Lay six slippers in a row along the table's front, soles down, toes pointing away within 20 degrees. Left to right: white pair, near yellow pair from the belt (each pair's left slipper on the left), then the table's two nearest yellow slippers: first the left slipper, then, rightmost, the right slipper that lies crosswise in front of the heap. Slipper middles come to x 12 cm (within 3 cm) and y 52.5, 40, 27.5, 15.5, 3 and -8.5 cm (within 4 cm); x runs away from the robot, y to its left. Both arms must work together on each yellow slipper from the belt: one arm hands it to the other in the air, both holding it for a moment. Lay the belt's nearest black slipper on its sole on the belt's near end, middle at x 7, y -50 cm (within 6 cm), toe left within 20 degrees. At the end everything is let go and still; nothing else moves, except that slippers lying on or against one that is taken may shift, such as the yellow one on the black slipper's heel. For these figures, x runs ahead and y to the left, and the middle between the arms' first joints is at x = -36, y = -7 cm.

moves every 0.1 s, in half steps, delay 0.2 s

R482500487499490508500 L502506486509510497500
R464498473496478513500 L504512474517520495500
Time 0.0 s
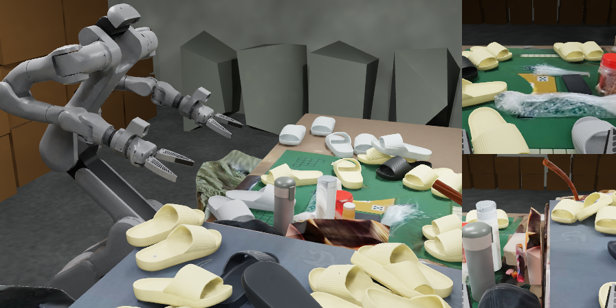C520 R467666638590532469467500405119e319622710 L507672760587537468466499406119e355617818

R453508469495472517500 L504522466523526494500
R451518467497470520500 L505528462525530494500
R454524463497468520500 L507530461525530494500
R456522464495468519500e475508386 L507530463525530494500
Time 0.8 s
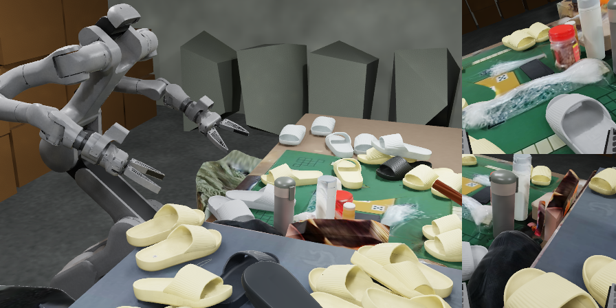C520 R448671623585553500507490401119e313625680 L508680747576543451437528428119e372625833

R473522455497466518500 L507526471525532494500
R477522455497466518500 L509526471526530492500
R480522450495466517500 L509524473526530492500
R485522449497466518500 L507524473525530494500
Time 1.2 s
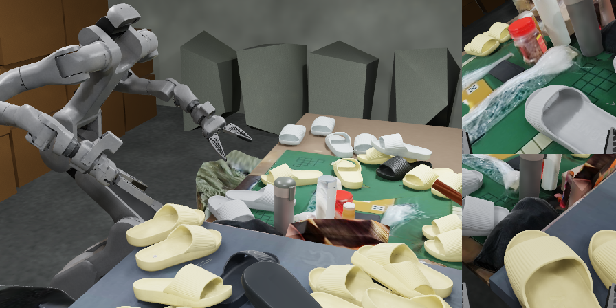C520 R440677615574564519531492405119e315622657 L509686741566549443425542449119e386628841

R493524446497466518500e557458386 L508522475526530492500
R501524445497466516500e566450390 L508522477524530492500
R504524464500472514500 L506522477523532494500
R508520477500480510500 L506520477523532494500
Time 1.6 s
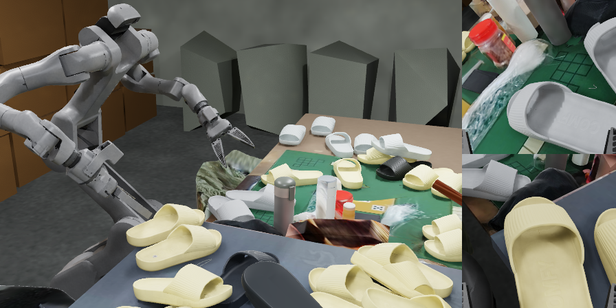C520 R437682606562572531550495414119e322618638 L510690736557556440419551471119e400628846

R511514486501488504500 L508516477524532492500
R512508488500490502500e526466466 L508516477526532492500
R511506496500494502500e517460474 L508514479524532492500
R502514502 L513514482524530492500
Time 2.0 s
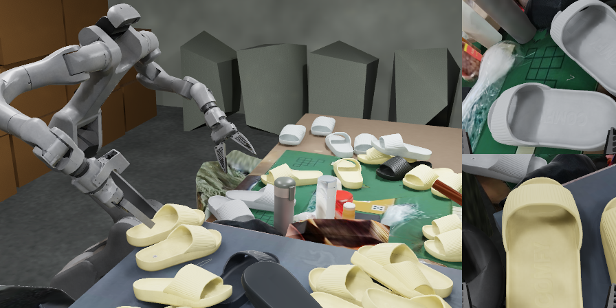C520 R438686599551576540563499422119e333613624 L510696731544565438418557501119e420625849

R500508502 L509514481524532492500
L513508482524532490500
Re501474492 L515506484524532490500
Re502470490 L517504485524532490500
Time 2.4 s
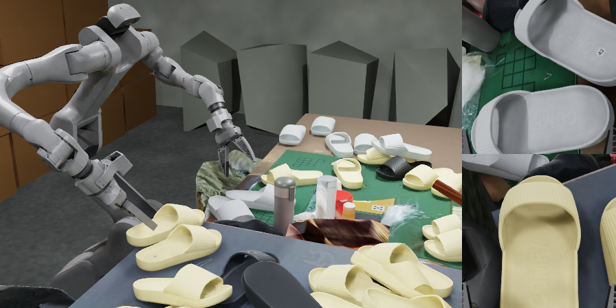C520 R439687599549577541564500423119e335609621 L510700727533574441423557528119e438620849

R493506503 L521502485522532488500
L527496486522532488500e560502472
L525494486522530488500e552518469
L524490478518530489500
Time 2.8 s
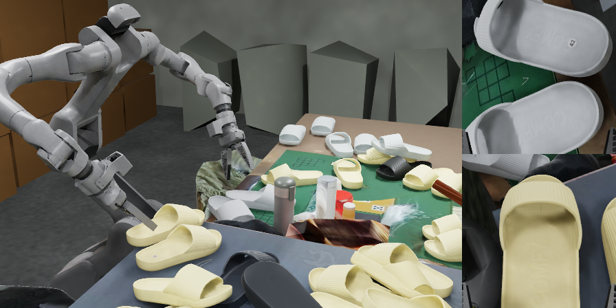C520 R438688599549577541564501423119e335605621 L509704724523583448435552555119e454615844

R504498501e503480492 L524490480518532489500
R502498500e503476492 L524492482520532489500
R493508505 L522492481520530489500
R496504501 L520490479518530489500e560496458
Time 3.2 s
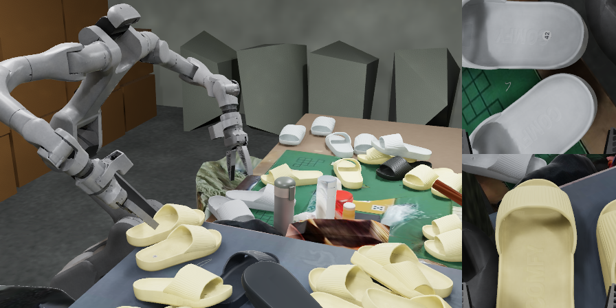C520 R440687599549577541564500423119e335604620 L510706722517589458452545575119e464618837

L517492483518532489500e560486458
L526488488520532487500
Re505486495 L523492486520530489500
Re505482495 L515494482520530491500e572444448
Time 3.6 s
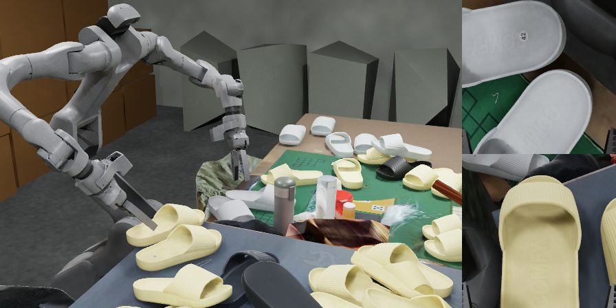C520 R439687599549577541564500423119e335602620 L510708720513593467470536588119e474619830

R495506503 L527486486520532487500e574424446
R496504501 L541474485519530485500
L535476484517530487500
L527482484519532487500
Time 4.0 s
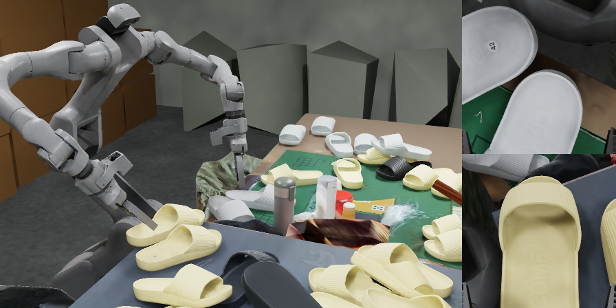C520 R439687599549577541564500424119e335600619 L510711719511598482495519598119e488611818

L520490487518530489500e544438435
L523486484516526489500
Re505486495 L519486485510518492500
Re505484495 L512494490505512497500
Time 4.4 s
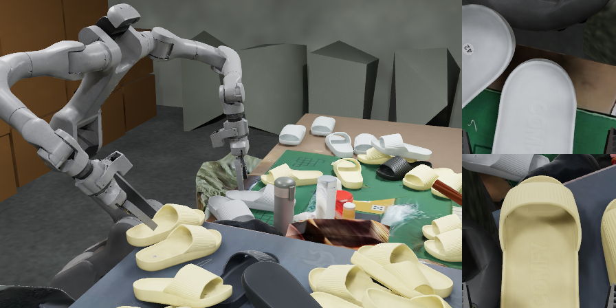C520 R439687599549577541564500424119e335600619 L512711719514599492515506599119e497601807

R495506503 L507504497504508499500e510472477
R498504502 L500504500e509474483
L510490492
L505496495
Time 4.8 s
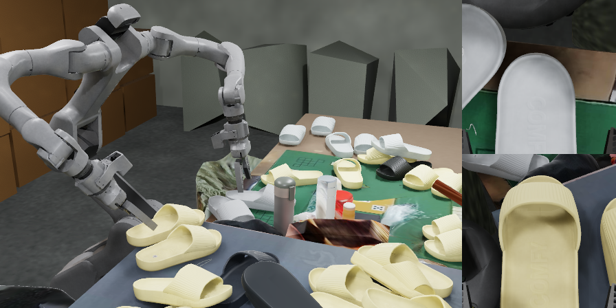C520 R439687599549577541564500423119e336598619 L514711718516599497525499597119e500596800

hold
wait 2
L504524499
L511550498
L511556498
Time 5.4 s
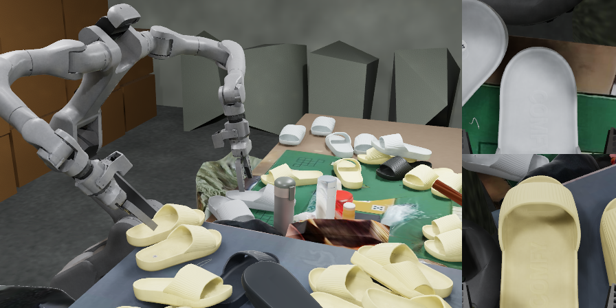C520 R439687599549577541564500423119e336598619 L515711717517599496525500597119e501594800

L504550499e507498473
L502540498e509488473
L516518493
L511514494
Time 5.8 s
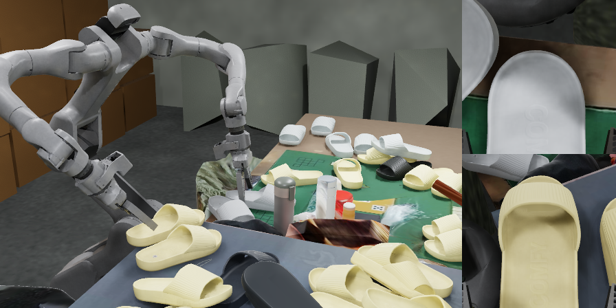C520 R439687599549577541564500423119e336598619 L515722717516599497525499597119e501597796

L506516499
L502514498e505488485
L500512500e505484483
L509498494498500498494
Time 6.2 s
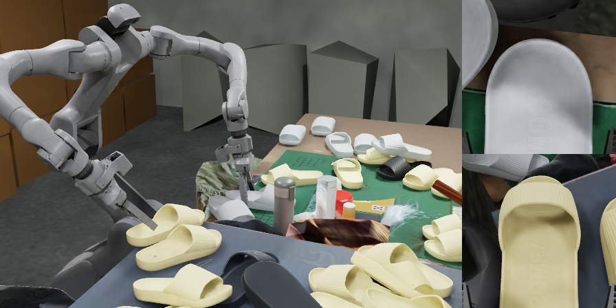C520 R439687599549577541564500423119e336598619 L517725716517599496525500597119e502597794

L507498495498500498494
L502500498500500500488
L500500500500500500488
L500498500500500500488
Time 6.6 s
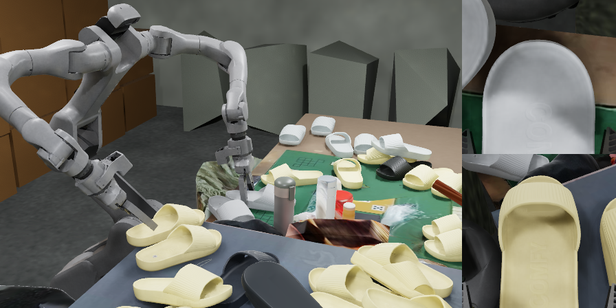C520 R439687599549577541564500423119e336598619 L517727716517599496525500597113e502595791

L498498500500500500488
L500500500500500500488
L500500500500500500488
L500500500500500500488
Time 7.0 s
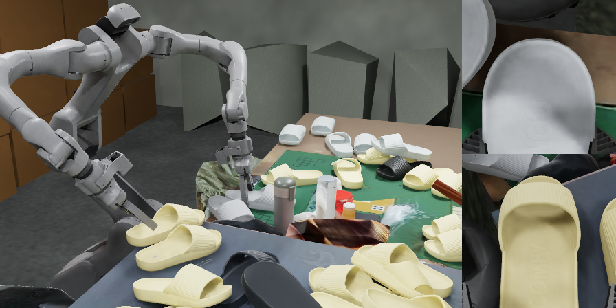C520 R439687599549577541564500423119e336598619 L517727716517598496525500597092e502595791

L500500500500500500494
L500500500500500500494
L500476500500500500494
L500452500500500500504
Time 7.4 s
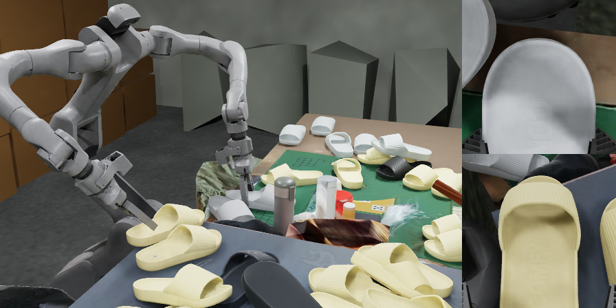C520 R439687599549577541564500423119e336598619 L517727716517598496525500597091e502594792

L502428498
L502418498e498438512
L504424499e499436506
L511428496
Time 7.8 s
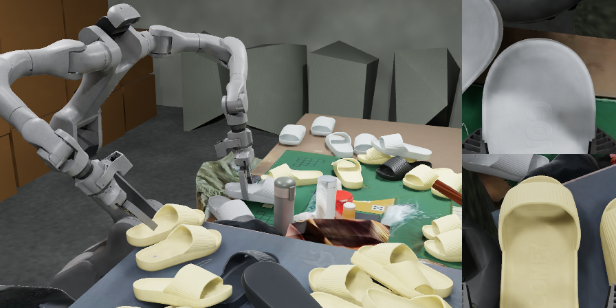C520 R439687599549577541564500423119e336598619 L517719717516599496524500597091e502591794

L509458497
L504484499
L500496500
hold
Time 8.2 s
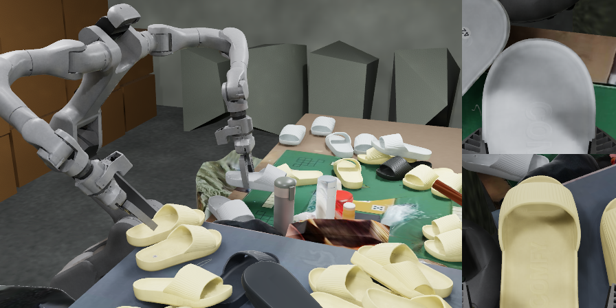C520 R439687599549577541564500423119e336598619 L517707716517599496525500597091e502581795

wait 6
L509486520504500499500
L519472540507498497500
L529472554507498495500
L530480562507498495500e488456524
L529486568507498497500e485456526
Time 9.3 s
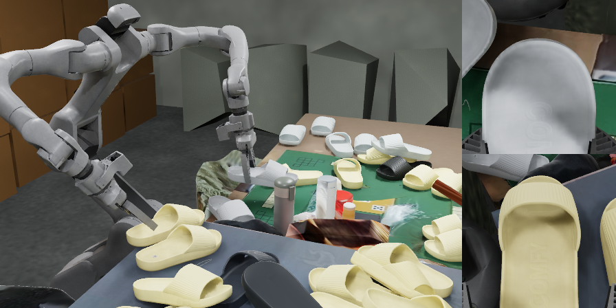C520 R439687599549577541564500423119e336598619 L520703721518598499524497597091e501579798

L537478557503498496500
L534486561503500496500
L531494566
L529496566e479480539
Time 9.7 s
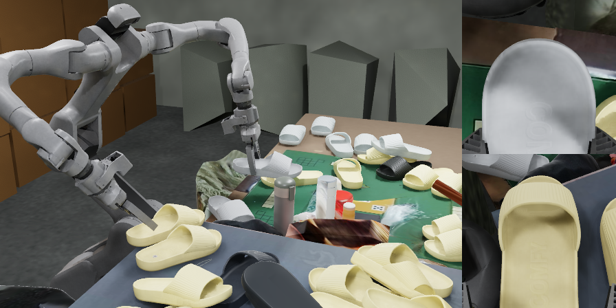C520 R439687599549577541564500423119e336598619 L524701733519598503523492597091e499573803

L527496568502500498500e477480537
L538488561
L533496565
L528502570
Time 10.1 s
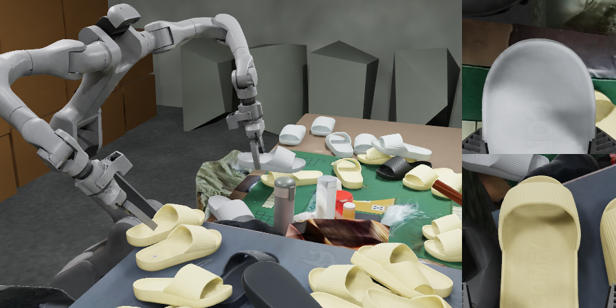C520 R439687599549577541564500423119e336598619 L529700747520598505524490597091e494570811

L528502570500502500500
L526502570
L526502572
L526504572498500500500
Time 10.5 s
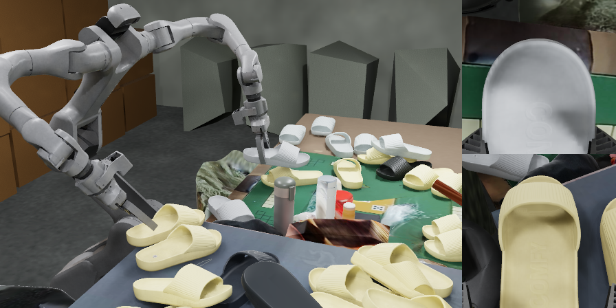C520 R439687599549577541564500423119e336598619 L536700761521598505525490596091e488571821

L526506572498502502500
L524506571e475500526
L524506571500502500500
L526502570498502500500
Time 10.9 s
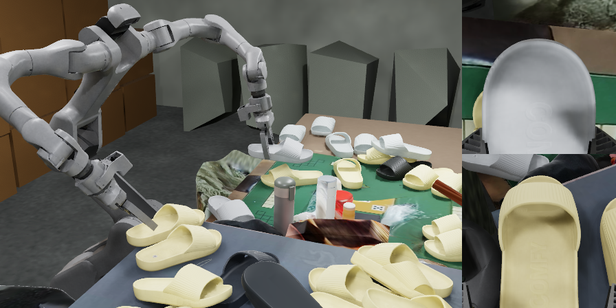C520 R439687599549577541564500423119e336598619 L540700775520598503527491596091e483572828

L524506571
L524508571498502502500
L524506569
L522508571498502502500
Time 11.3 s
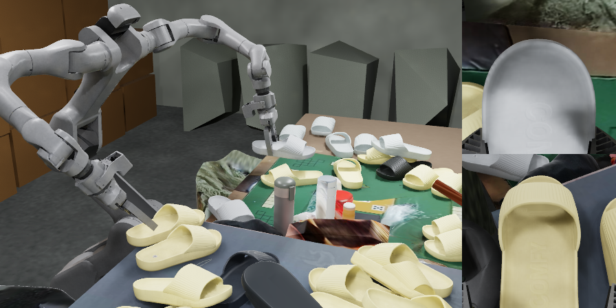C520 R439687599549577541564500423119e336598619 L545701787520598502528492596091e479573832

L522508571
L520510571498502502500
L518512570498502502500
L518514572497502504500
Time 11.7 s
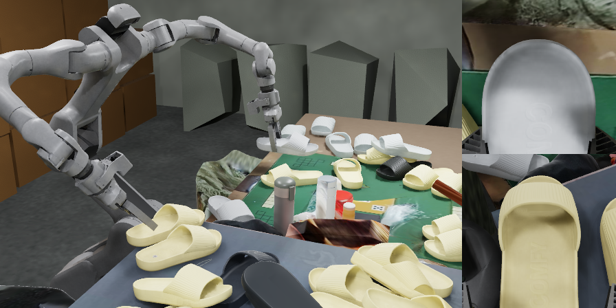C520 R439687599549577541564500423119e336598619 L550702802520598500531494595091e476574835

L518514570497502504500
L518514570498502502500
L518514568498502502500
L521518567496502501500e519498483
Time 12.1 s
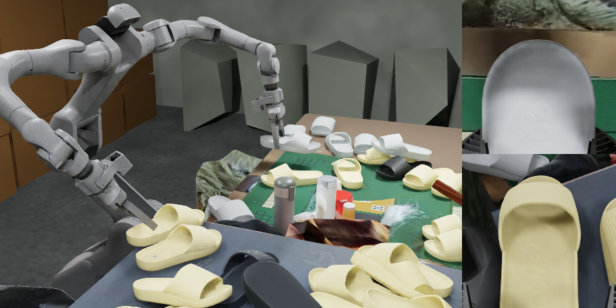C520 R439687599549577541564500423119e336598619 L555705816518598497533497594091e476574835

L523522565496504501500
L533526542
L520548524
L500544514
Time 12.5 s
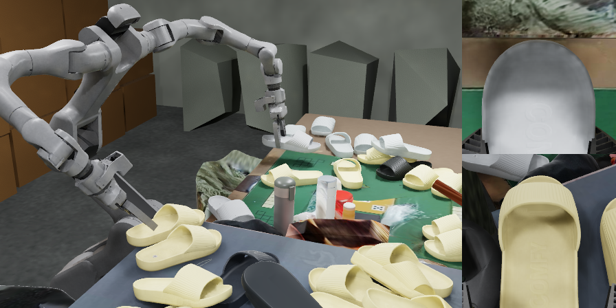C520 R439687599549577541564500423119e336598619 L557708828516598494535500594091e479574833

L497538506
L498538500
L498536502
L497532504
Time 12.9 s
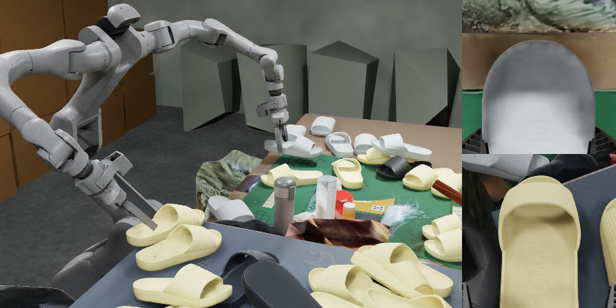C520 R439687599549577541564500423119e336598619 L560716831517598494535500594091e483578829

L499528504
L499522504
L500518502
L500516500e513502484
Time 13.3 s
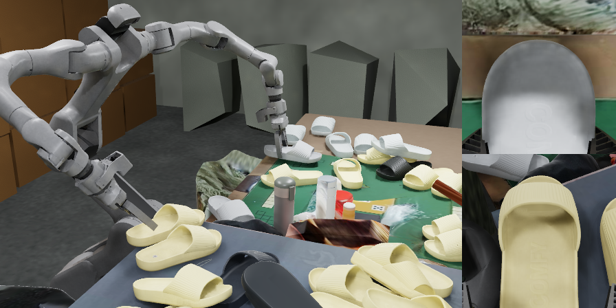C520 R439687599549577541564500423119e336598619 L559722831517598494535500594091e485580827

L500514500e513502484
L513498496
L509502495
L502510500
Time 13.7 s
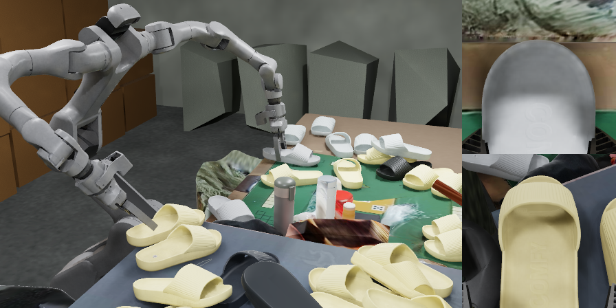C520 R439687599549577541564500423119e336598619 L559725831517598494535500594091e487581825

L502510502500500500522
L502508502500500500522
L502504500500502500513
hold
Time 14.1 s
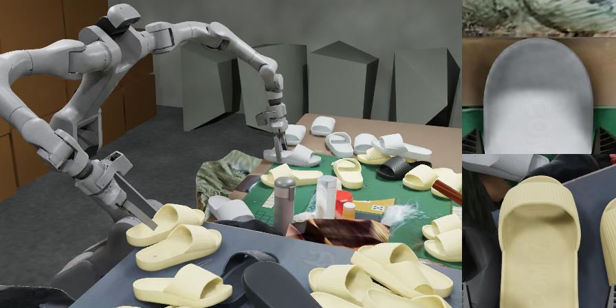C520 R439687599549577541564500423119e336598619 L559726831517598494535499594104e488581824

hold
hold
hold
hold
hold
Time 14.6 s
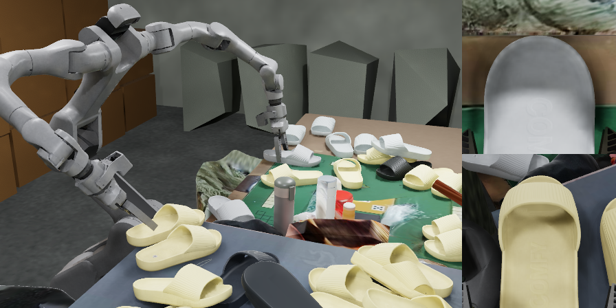C520 R439687599549577541564500423119e336598619 L559726831517598494536500593110e488582824

hold
L498478502
L496454501
L494434499
L494428501
L490444474500510500500
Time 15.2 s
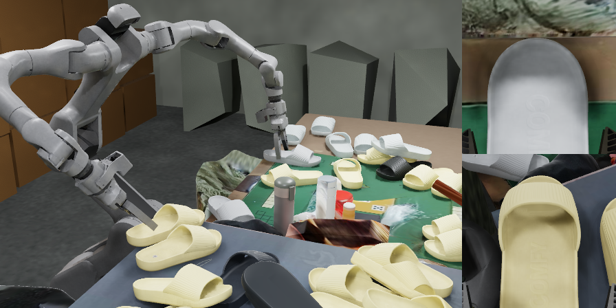C520 R439687599549577541564500423119e336598619 L559721831517598494536499593110e486579826

L487462447502524500500
L483478432504532503507
L484486428504532503507e506476489
L484490428506532503500
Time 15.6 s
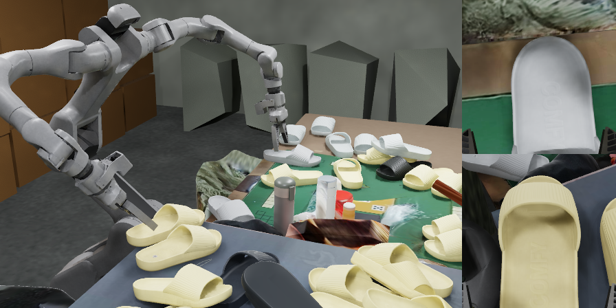C520 R439687599549577541564500423119e336598619 L556712825516599494547498588112e481573830

L496482420504534499500
L493486422504534501500
L489490425504532501500
L490490427506532501500
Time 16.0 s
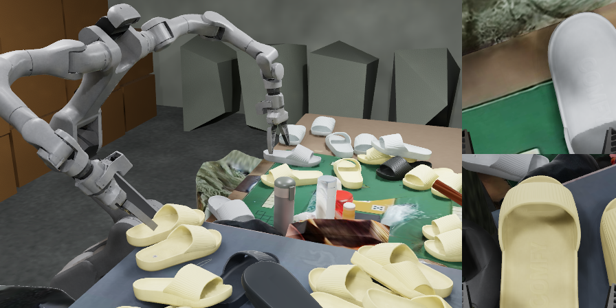C520 R439687599549577541564500423119e336598619 L553710813513599495563496577116e482570828

L488490427506532501500
L491488425506532501500
L491488425504530501500
L493486426504530501500
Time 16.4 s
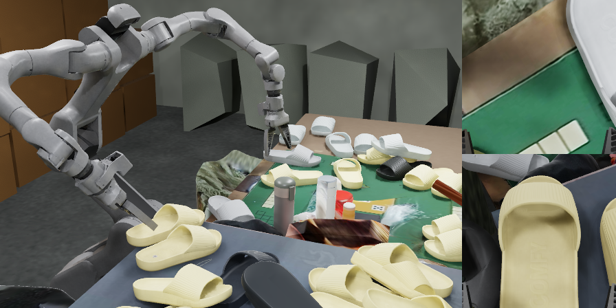C520 R439687599549577541564500423119e336598619 L551708798510599496581494559116e486566822

L493486426506528503500
L495484424506528501500
L494486430506526501500
L495492457504516501500
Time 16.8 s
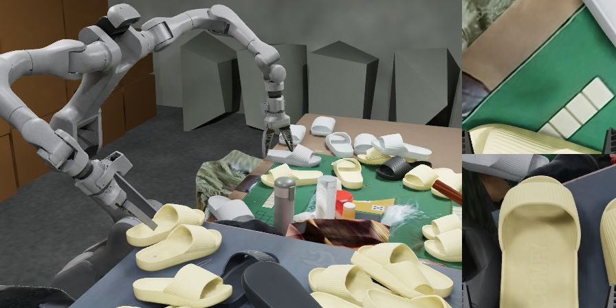C520 R439687599549577541564500423119e336598619 L550705783509600498591493542116e490562814

L496492463504514501500
L497492461504516501500
L497492459504514501500
L499496473502510500500
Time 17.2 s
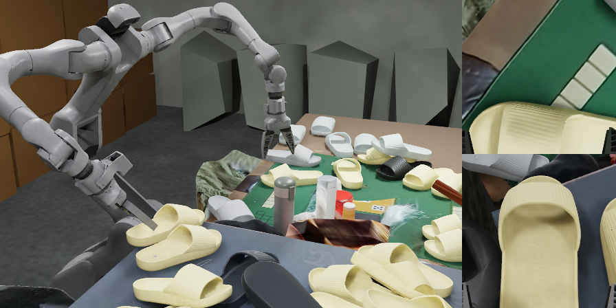C520 R439687599549577541564500423119e336598619 L549704774508600500595492530116e493560807

L498498477502508502500
L500498478502506500500
L502498478500506500500
L500500486500504500500
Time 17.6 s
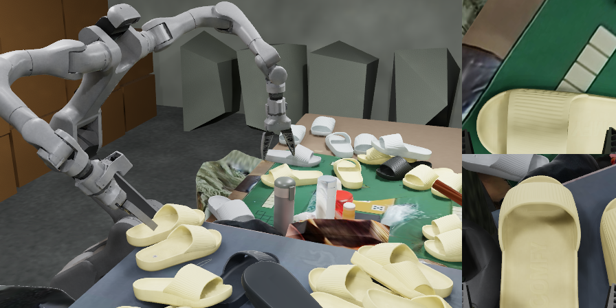C520 R439687599549577541564500423119e336598619 L548703769507600501597493523116e495559802

L500502488500504500500
L502502488
L502502486500504500500
L502502490
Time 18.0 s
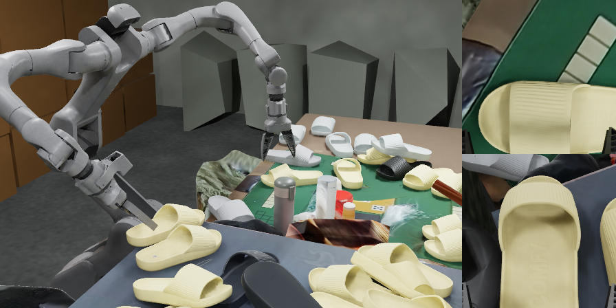C520 R439687599549577541564500423119e336598619 L548703766507600501598493520116e496559800

L501504492
L503506494
L503504494
L503500494
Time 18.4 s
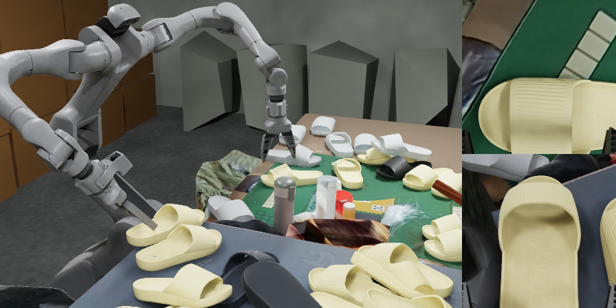C520 R439687599549577541564500423119e336598619 L548704765507600501598493518116e496559799

L503498494
L503498496
L503498496
hold
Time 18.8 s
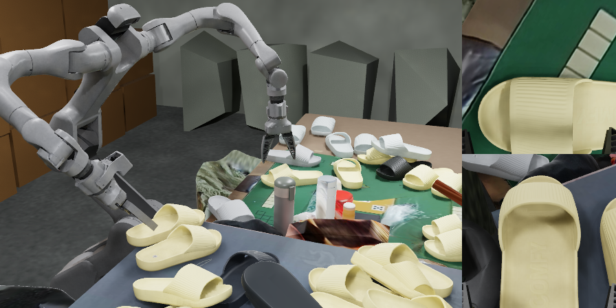C520 R439687599549577541564500423119e336598619 L548705765506600501598493518116e496560798

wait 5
L504524499
L508550499502502500500
L506558501
L504552503
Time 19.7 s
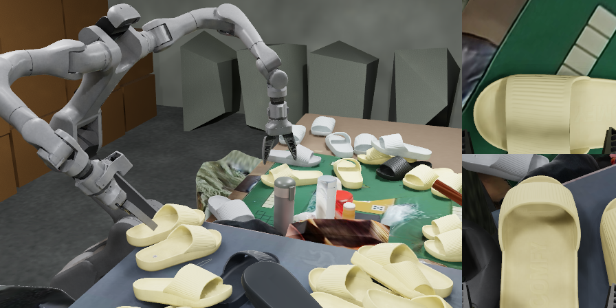C520 R439687599549577541564500423119e336598619 L550707764507600501598493518116e497562797

L504540503500500498494
L502534502500500498494
L500524502500500500488
L500520502500500502488
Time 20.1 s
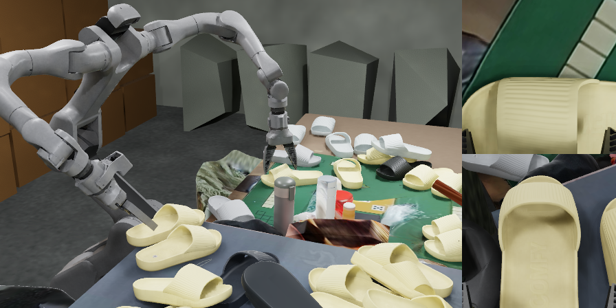C520 R439687599549577541564500423119e336598619 L550716764507600502598492518114e500567794

L502514500500500500492
L500512500
L500506500500502500488
L500504500500502500494
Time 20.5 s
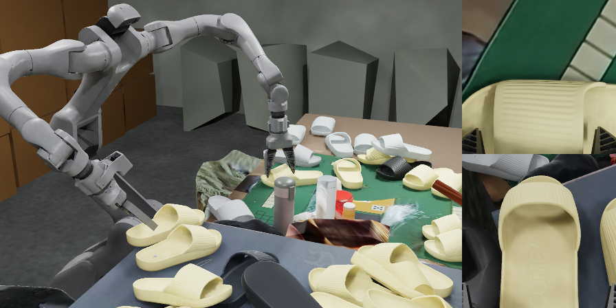C520 R439687599549577541564500423119e336598619 L551720765507600501598492518098e500570794

L502502502500500500488
L502502502500500500488
L502500502500500500488
L500500502500500500488
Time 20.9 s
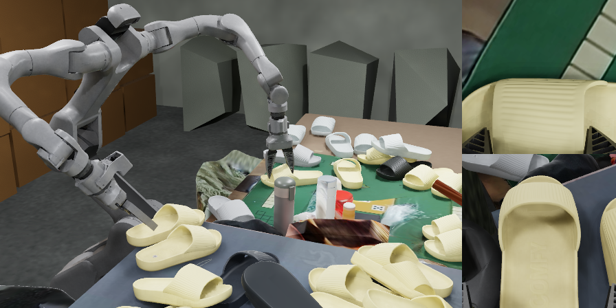C520 R439687599549577541564500423119e336598619 L551721764507600501598492518081e501570793

L500500502502500500488
L500500502502500500488
L500500502500500500494
L501500504500500500494
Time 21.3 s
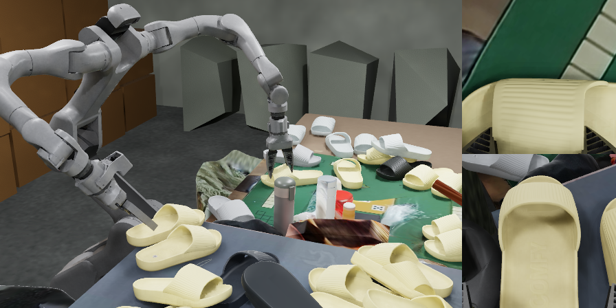C520 R439687599549577541564500423119e336598619 L551721764507600501598492518075e501570793

L501478504500500500494
L500454502500500500504
L501430506
L503420507
